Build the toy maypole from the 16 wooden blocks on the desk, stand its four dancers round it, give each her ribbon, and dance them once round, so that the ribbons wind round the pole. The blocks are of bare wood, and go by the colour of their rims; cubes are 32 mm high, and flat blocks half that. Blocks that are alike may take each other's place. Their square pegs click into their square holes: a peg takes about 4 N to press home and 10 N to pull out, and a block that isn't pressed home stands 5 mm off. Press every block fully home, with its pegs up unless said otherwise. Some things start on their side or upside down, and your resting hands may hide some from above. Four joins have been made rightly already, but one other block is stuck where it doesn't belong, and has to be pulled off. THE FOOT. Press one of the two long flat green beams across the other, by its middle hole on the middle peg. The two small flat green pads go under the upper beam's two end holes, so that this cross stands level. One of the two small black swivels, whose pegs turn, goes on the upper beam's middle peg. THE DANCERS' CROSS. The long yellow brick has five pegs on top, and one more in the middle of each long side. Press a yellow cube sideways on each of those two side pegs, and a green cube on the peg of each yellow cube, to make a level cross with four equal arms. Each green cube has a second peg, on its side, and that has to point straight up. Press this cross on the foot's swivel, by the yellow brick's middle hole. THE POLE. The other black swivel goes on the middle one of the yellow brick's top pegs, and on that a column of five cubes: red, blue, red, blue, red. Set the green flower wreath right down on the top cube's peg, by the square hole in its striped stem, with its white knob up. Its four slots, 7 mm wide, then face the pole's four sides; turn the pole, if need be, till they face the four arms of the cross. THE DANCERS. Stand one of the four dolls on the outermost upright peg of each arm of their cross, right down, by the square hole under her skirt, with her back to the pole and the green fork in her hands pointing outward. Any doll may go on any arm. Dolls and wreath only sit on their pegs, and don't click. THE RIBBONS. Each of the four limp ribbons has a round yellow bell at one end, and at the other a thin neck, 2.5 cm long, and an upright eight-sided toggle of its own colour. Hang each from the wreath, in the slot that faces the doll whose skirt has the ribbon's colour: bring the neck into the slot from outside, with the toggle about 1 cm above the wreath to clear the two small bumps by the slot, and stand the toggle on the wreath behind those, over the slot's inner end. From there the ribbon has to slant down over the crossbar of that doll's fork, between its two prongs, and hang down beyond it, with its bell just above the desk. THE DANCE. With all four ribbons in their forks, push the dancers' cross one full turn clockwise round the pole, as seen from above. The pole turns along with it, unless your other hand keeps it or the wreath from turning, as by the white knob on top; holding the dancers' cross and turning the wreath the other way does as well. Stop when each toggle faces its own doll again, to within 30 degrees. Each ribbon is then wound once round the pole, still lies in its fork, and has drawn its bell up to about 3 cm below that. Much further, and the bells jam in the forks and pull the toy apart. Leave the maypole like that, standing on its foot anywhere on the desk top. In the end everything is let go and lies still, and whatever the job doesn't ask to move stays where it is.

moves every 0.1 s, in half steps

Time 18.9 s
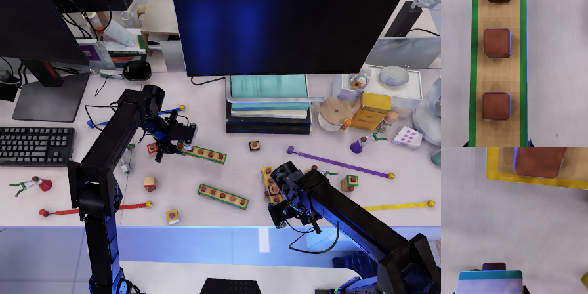C565 R554727304532594512466500594031 L458721349543590492473504404031

L384526460502512508490
L390536454498512508490
L418538461498512508490
L442536473499510506490
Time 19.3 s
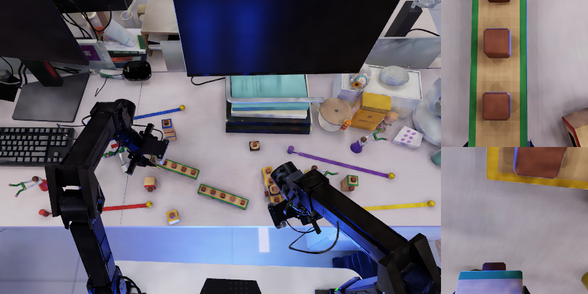C565 R554727304532594512466500594031 L438729341538592488469501405031

L473528486501508503490
L491522495
L498516499
L498512496
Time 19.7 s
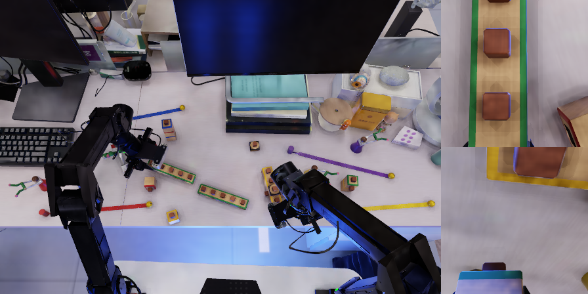C565 R554727304532594512466500594031 L437732341537592488466502406031

L499506495
L499504495
L499502495
L498502496
L498502496
L498502496
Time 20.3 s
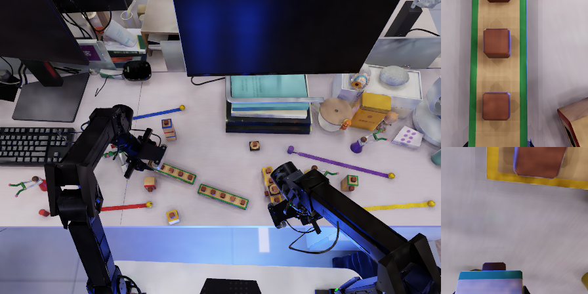C565 R554727304532594512466500594031 L437733341537592488466502406031

L498502496
L499502497
hold
L498502496
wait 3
L499500497499498502525
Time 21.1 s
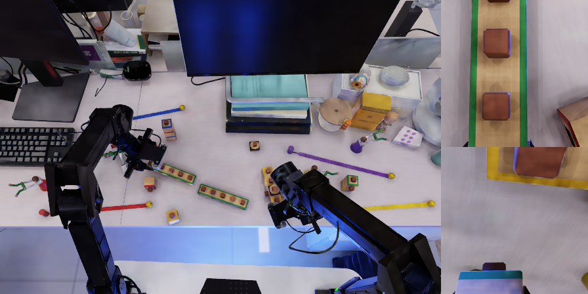C565 R554727304532594512466500594031 L436733340537592488466502406035

L499500497499498502525
L502500501498500499517
L504498505
L493470508
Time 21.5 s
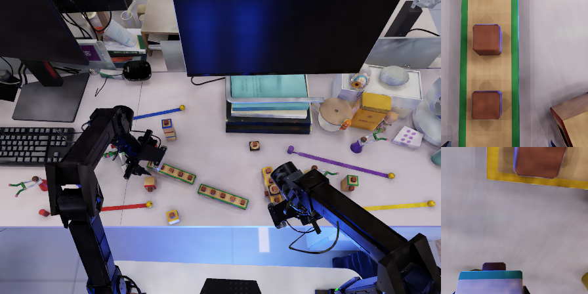C565 R554727304532594512466500594031 L436733340536592486466500406055

L482442510
L508430498508500514500
L541428482514500531500
L593458469520500549500
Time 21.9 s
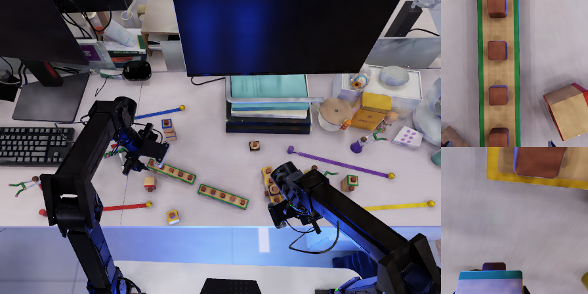C565 R554727304532594512466500594031 L440721338523597492464501407055

L617494460523498560500
L626512460524494565500
L623510465529492566500
L582506479524490549505
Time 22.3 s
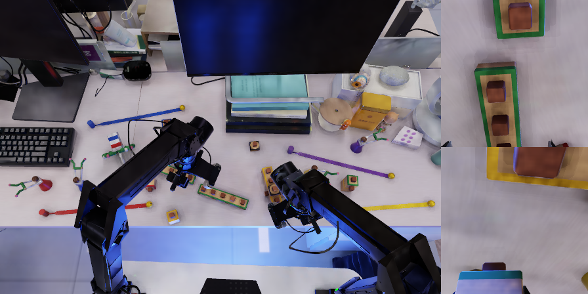C565 R554727304532594512466500594031 L465723329484599505461499408056

L542502488517490533505
L508496502510490518500
L499496506505496508500
L497496505
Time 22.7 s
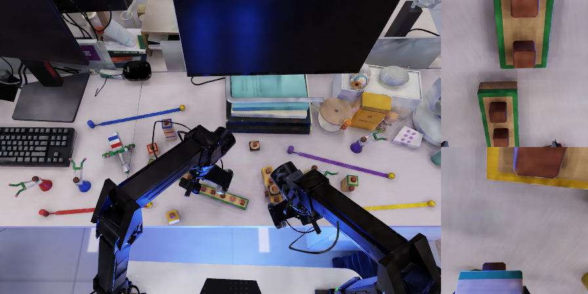C565 R554727304532594512466500594031 L469723328474596509464499407059

L499496506
L499498506
L499498506
L500498504
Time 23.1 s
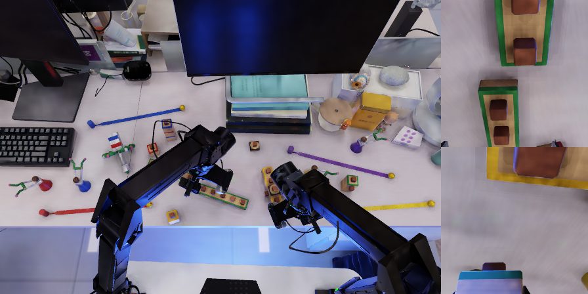C565 R554727304532594512466500594031 L469723328473596510464499407059

hold
hold
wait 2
L495516504503498499500
L490532508
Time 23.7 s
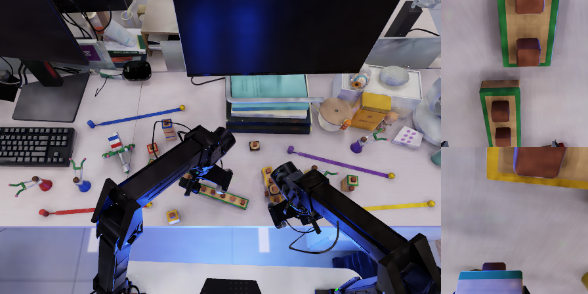C565 R554727304532594512466500594031 L468725328473596510464500407059

L484556511
L482572515500498500500
L486560512
L492538509
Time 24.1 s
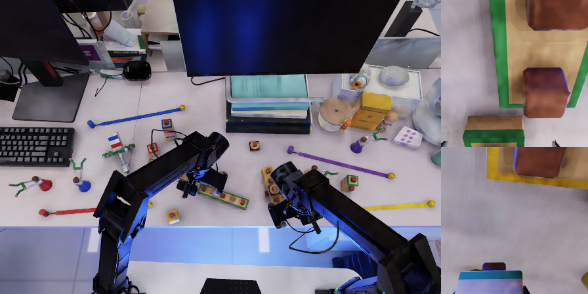C565 R554727304532594512466500594031 L464736330472596509466499406059

L497514505
L500506500
hold
hold
hold
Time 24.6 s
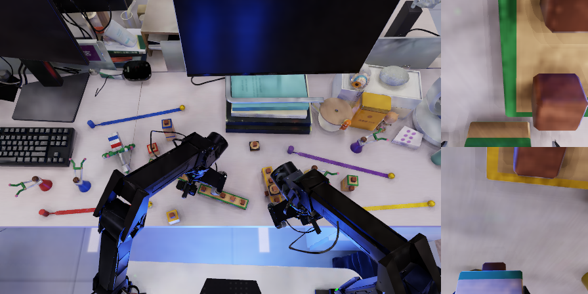C565 R554727304532594512466500594031 L464737331472596510466500406059

R499500502505508512490 L500502500500500500460
R499500502511516525490 L500500500500500500460
R470488503514526548490 L500500500500500500474
R440476507514532564490 L500500500500500500488
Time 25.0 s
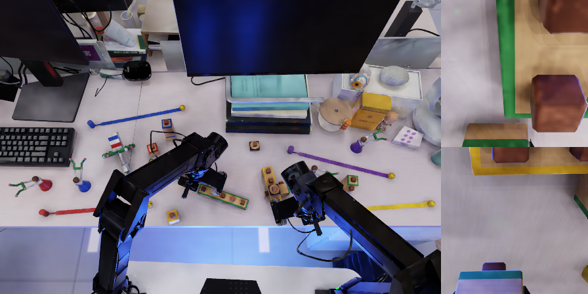C565 R551725305515598515479488597031 L464737331472596510466500406031

R410464507510532573490 L500500500500500500488
R398458507506530576490 L500500500500500500488
R388450508503528578490 L498476499
R384444511501528582490 L495450497499500497490
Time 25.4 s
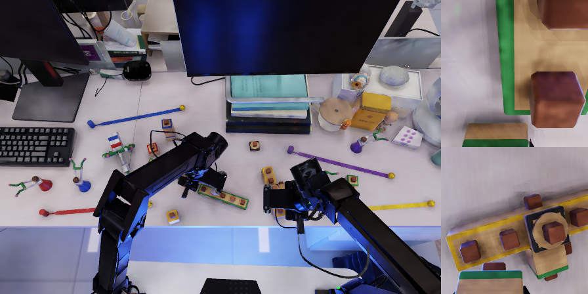C565 R534717306473594521506479598031 L464736331472596509466499406031

R379442508495522583490 L458430485496506475490
R374436509492514584490 L423422473493512452490
R374432509485504584490 L415424471497518438490
R374428509483496585490 L437430470503528432490
